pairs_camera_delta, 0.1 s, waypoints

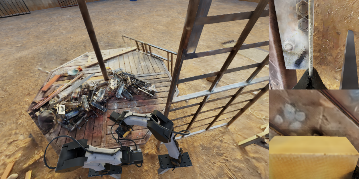R -73 322 861, -3 60 80, 70 -56 45, 85. L -60 450 775, -4 34 94, 14 93 -34, 3. Camera 884, -2 -67 -74

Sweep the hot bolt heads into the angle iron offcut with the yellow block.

R: position x=+13 y=+11 z=-12 rotation rx=-0.2 ry=+3.4 rz=+5.7 grip=-40 | L: position x=-1 y=+0 z=+0 rotation rx=-0.3 ry=+0.3 rz=+0.5 grip=-3
